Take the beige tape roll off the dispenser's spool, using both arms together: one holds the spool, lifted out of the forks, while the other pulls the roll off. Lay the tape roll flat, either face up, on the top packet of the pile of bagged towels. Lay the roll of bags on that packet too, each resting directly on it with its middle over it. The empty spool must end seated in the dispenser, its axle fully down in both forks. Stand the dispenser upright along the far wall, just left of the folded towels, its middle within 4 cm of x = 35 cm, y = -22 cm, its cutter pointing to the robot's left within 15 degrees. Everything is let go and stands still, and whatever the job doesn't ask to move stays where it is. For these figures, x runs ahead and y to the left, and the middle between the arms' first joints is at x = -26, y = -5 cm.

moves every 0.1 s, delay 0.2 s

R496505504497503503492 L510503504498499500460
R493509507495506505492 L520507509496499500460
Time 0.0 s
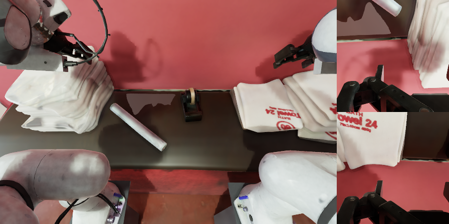C551 R597586368501589546400501500088e581539220 L419582372500587550400497505088e428540221

R488515512491509508493 L533510515493498499460
R483518516489511511500 L543512520491497499465
R483516518488511511500 L543509522491497498480
R482514520488511511500 L545508524491497498490
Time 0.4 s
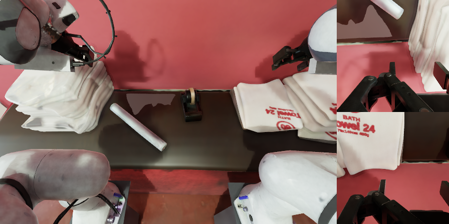C551 R596590369500591541400496507080e581536223 L425585373498589545400496504048e428536225

R481513520487511511500 L546508525490497497500
R480513519487511512500 L546508525490497497500
R479513520487511512500 L548508525490497497500
R479514520487512513500 L549509524489497497500
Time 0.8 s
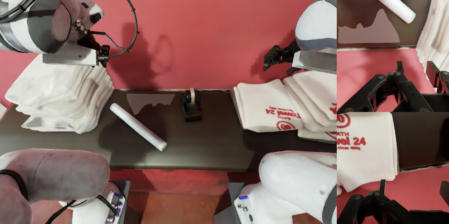C551 R592595373495595532403488519080e582528233 L436589379497593538400497501038e429528235

R479514520487512512500 L548509522489497497500
R479514520487512512500 L549509522488496497500
R478514520487512512500 L549509522488496497500
R478513519487511512500 L549508521489496497500
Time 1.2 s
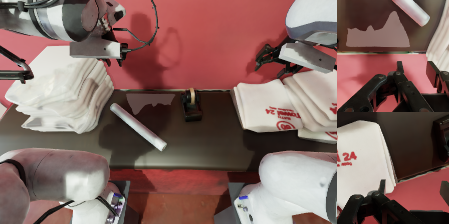C551 R588601377488597522407481532080e583521244 L449593385497596529400497499038e431520248

R478514520487512512500 L550509522489497497500
R479514520487512513500 L550509521488496497500
R479513520488512512500 L549509521488496497500
R479514520487512513500 L550509521488496497500
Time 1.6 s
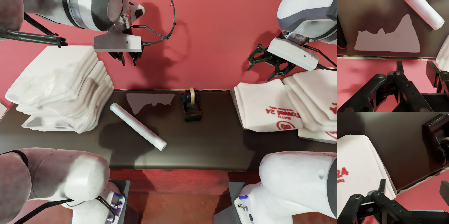C551 R583606381479597512414476545080e584516256 L461597391497598520400498496038e433515263

R479514520487512513500 L550509522488496497500
R480513520488512513500 L549509521489496497500
R479516523486514514500 L549509521488496497500
R477518525484515515500 L549509521488496497500
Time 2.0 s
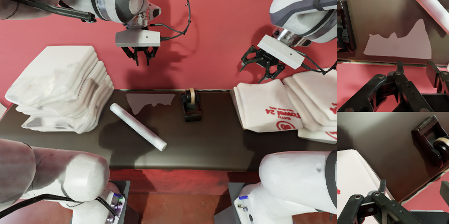C551 R578612386470595504423473557080e584514269 L473601397498599510400498493038e436513279

R475521527483516517500 L536505515491497498500
R474523529482517517500 L524501510494498498500
R474524530482518517500 L513497505497499499500
R475524530482518517500 L506493500
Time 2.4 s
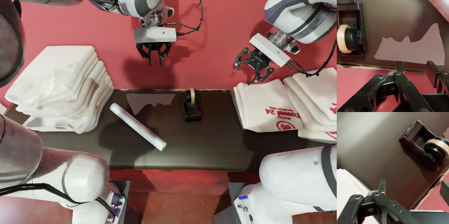C551 R572618391456590496437472572080e585513283 L484605402499600502400500491038e438514291

R475524530482517517500 L504492497
R475523529482517517500 L504492496
R475523530482517517500 L503494497
R475522530482518517500 L503496497
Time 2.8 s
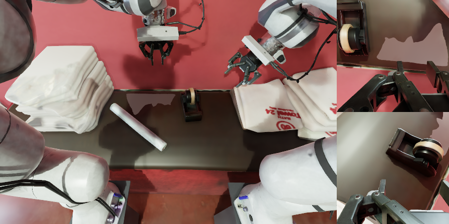C551 R565627397442581491455477586080e586516299 L485605403500600501400500491038e438514294

R476523530482518517500 L501498498
R476523530482517517500
R475527526484515515500
R475528523487513512500
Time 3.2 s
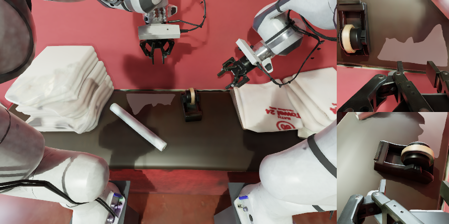C551 R557635404428568489474488596080e586521314 L486604403499600501400500490038e438514294

R476527519490510510500
R478520515492508508500
R481515512495506506500
R484511510497504504500
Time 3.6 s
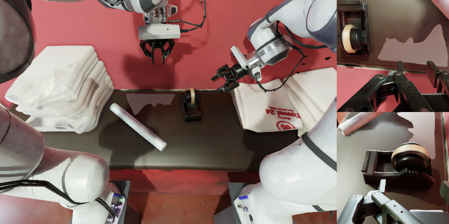C551 R551645408420560490485497599080e586526324 L486604402500600500400500490038e438514294

R486509509498503503500
R488508509499503502500
R489507509499503502500
R490508509500503501500
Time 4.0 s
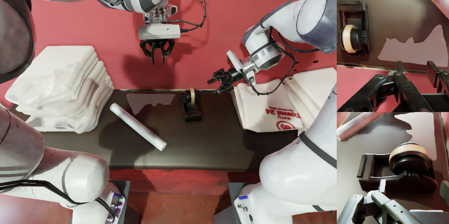C551 R547649408419557489487500599080e586529328 L486603402500600500400500490038e438514294

R491508509
R490508509
R491507508
R492505508
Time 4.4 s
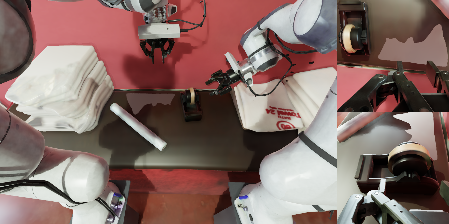C551 R546651409418557489488501599080e586530329 L486603402500600501400500490038e438514294

R494503508
R495502508
R496501508
R496501507
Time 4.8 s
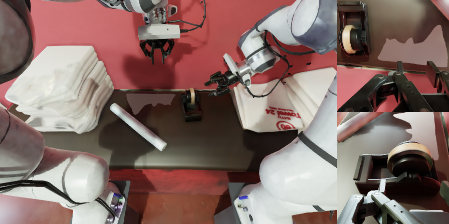C551 R545652409418557490488501599080e585531330 L486604402500600500400500490038e438514294

R498501504
R499501502
hold
hold
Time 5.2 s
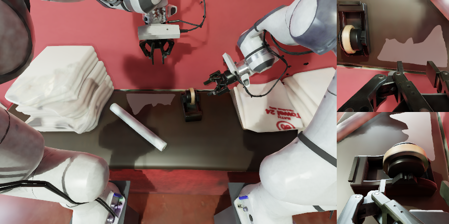C551 R544652411418556491490500599080e585531331 L485603402500600500400500490038e438514294

hold
hold
hold
R491506498
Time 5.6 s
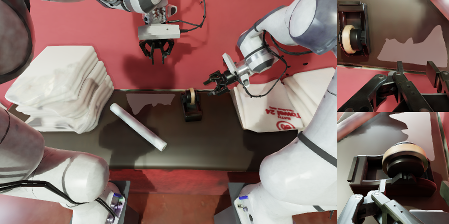C551 R544652411418556491489500599080e585531331 L485603402500600500400500490038e438514294

R482514496
R473521494
R469525492499499500500
R474522491
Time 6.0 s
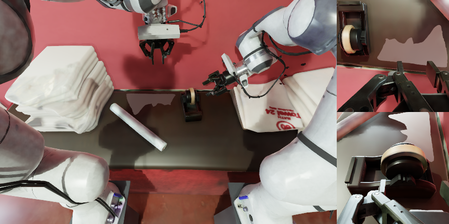C551 R540654411418556492490499599080e584532332 L485603402500600500401500490038e438514294

R479518492
R485514494
R490509496
R490506497
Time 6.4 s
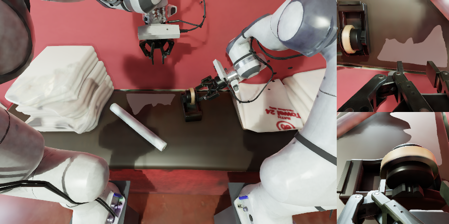C551 R532661409418556491489500599080e582535335 L485603402500600500401500490038e438514294

R490504497
R490504497
R491503497
R491503497
